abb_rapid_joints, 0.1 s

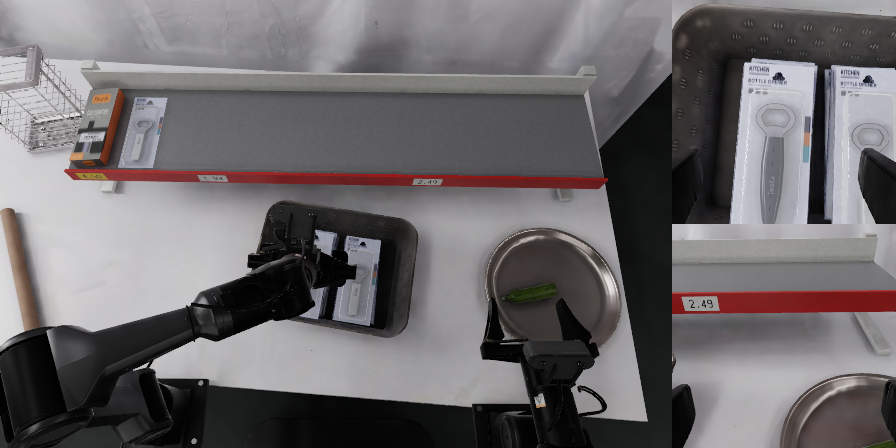R joints 1 2 0 1 15 0, 184 -282 179, 98 7 -20, 7 -100 1, 98. L joints -61 85 -61 28 56 -69, 244 68 168, 48 -2 -88, -5 -100 0, 83. Camera 1 -5 881, 40 4 -92, 7 -100 -1
T_ROB_R: MoveAbsJ [1.1,1.8,0.0,0.8,15.1,0.0], vmax, fine, tool0;
T_ROB_R: g_MoveTo 98.4;
T_ROB_L: MoveAbsJ [-60.7,84.6,-61.1,28.2,56.3,-69.0], vmax, fine, tool0;
T_ROB_L: g_MoveTo 83.3;

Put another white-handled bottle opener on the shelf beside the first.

T_ROB_L: MoveAbsJ [-67.9,89.5,-64.4,30.8,58.4,-77.2], vmax, fine, tool0;
T_ROB_L: g_MoveTo 84.5;
